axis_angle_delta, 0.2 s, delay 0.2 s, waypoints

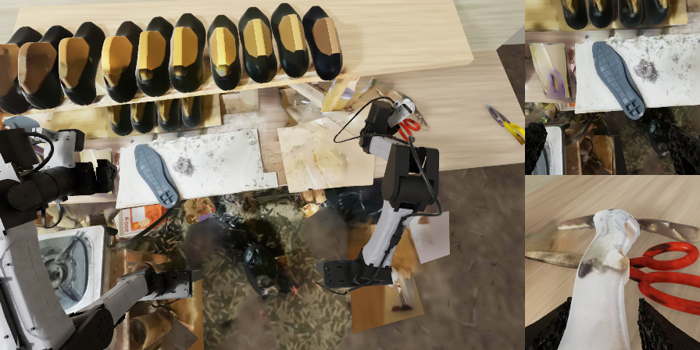R 518 -510 21, 53 -68 -50, -82 -57 -9, 48. L 273 353 316, 49 0 -87, -1 -100 -1, 94. Camera 67 -20 878, 30 -2 -96, -6 -100 0

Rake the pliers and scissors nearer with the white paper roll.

right position: -3.6 2.8 0.6; rotation: -0.59 0.81 0.01 16.6; gripper: 0.5
left position: 0.0 0.0 0.0
